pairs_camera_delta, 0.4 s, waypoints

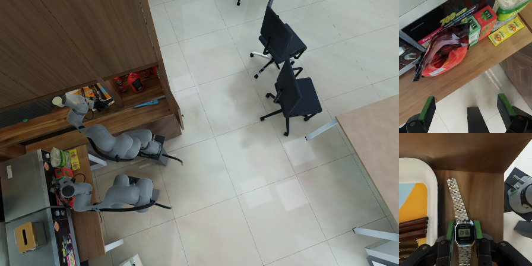R -757 -223 1826, 48 1 88, 44 86 -25, 32. L -965 414 1684, -46 17 87, 21 -93 29, 91. Camera 2121, 0 -30 -95

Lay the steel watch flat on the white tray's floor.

R: position x=+4 y=+0 z=-27 rotation rx=-1.1 ry=+0.1 rz=-0.1 grip=-32
